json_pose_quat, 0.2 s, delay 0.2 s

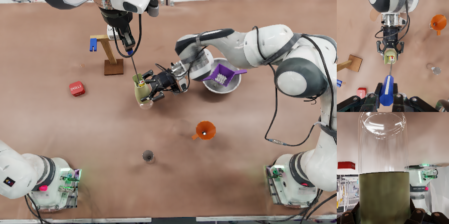R 333 140 136, -38 89 -23, -92 -39 0, 68. L 328 130 498, 0 -1 -100, -91 -41 0, 18. Camera -82 9 1055, 33 0 -94, -1 -100 -1
{"right": {"position": [0.333, 0.140, 0.136], "rotation": [0.342, -0.655, 0.431, 0.518], "gripper": 0.068}, "left": {"position": [0.328, 0.130, 0.498], "rotation": [0.002, 0.841, -0.541, 0.003], "gripper": 0.018}}

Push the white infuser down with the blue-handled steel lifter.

{"right": {"gripper": 0.028}, "left": {"position": [0.325, 0.134, 0.480], "rotation": [0.001, 0.841, -0.542, 0.004], "gripper": 0.000}}
